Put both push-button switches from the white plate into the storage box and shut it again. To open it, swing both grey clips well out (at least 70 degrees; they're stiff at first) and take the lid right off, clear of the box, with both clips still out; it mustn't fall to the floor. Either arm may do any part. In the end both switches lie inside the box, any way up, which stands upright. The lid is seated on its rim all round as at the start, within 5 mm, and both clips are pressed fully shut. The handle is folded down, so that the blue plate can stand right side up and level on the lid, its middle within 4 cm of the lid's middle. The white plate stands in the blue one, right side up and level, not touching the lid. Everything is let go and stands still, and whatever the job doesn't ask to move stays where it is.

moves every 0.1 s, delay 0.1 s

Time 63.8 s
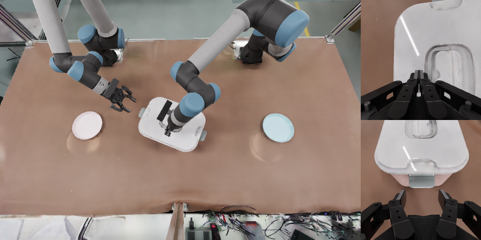C570 R432696338562574476463501407054 L479692305462592497538519591001

L500491499
L500491499
L500492499
L500494500
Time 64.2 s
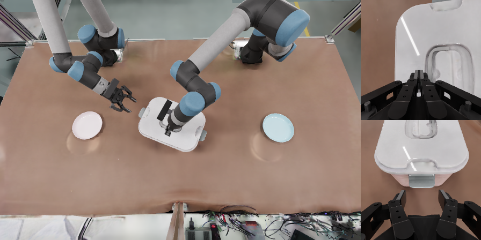C570 R432696338562574476463500407054 L479690305462592496538519591001

L500497500
hold
hold
hold
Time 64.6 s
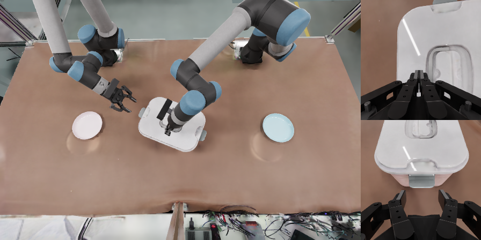C570 R432696338562574476463500407054 L479689304462592496537520591001

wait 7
L508503498502500501499
L530507492506501502499
L561511485512503504499
L594513479518504508499
L621511477522504513499
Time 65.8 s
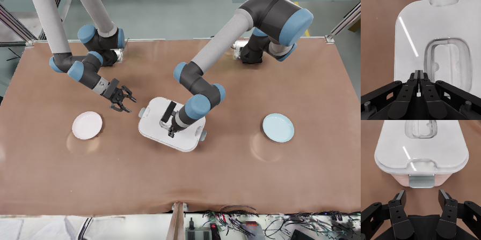C570 R432696338562574476463500407054 L486691303460592500538516591001

L601507482518503512499
L608502485518502516499
L607497488516500518499
L604493491515499519499
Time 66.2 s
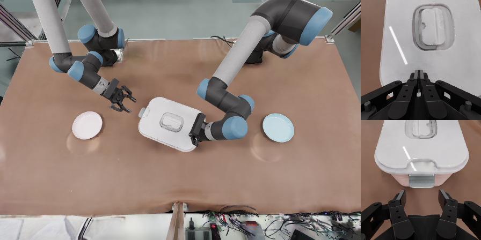C570 R432696338562574476463500407054 L512694298452586516540505592001

L587491494512498517499
L560492496508498512499
L537493498505499508499
L519495499502499504499
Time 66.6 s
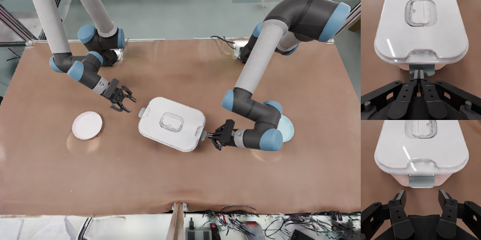C570 R432696338562574476463500407054 L533693296440576525538500592001

L510496500
L505496500
L503496500
L501497500
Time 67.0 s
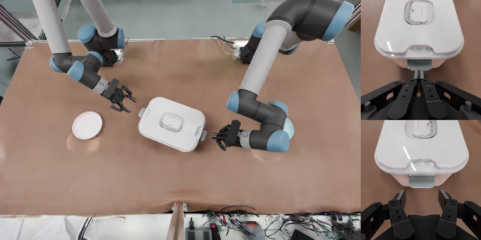C570 R432696338562574476463500407054 L536692296438575525538500593001

L500498500
hold
hold
hold
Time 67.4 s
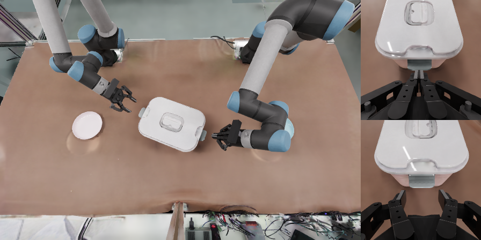C570 R432696338562574476463500407054 L536692296438574525538500593001

hold
R501504500499500498460 L500505500501500502499
R501507500498500496460 L500510500502500504499
R501510500497500494460 L500515500503500506499
R501512500497500492490 L500520500504500508499
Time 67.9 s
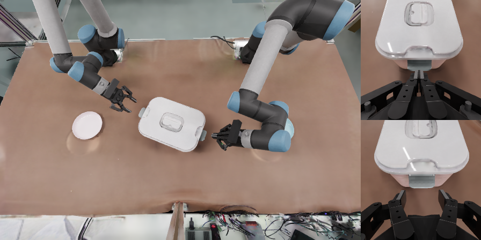C570 R432696338563573475463500407050 L536692296437573525538500593001

R500513500496500492460 L500523500504500508499
R501514500496500491469 L500524500504500509499
R501514499496500491484 L500525500504500509499
R501514499496500491486 L499525500504500509499
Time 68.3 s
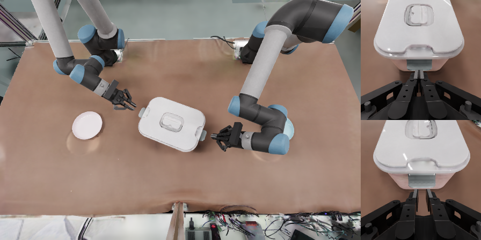C570 R432699338568568473463500407012 L536696296432568527538500593001

R502514499497500493491 L499526500503500506499
R502514499498500496500 L499526500503500504499
R503515499 L498526501
R503515499 L497526501
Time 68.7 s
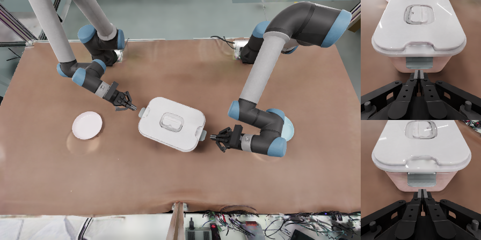C570 R433703338572563472464500407001 L536700296428563529538500593001

R506516498 L494526502
R509517497 L491526503
R511518496 L488526505
R513518495 L486525506
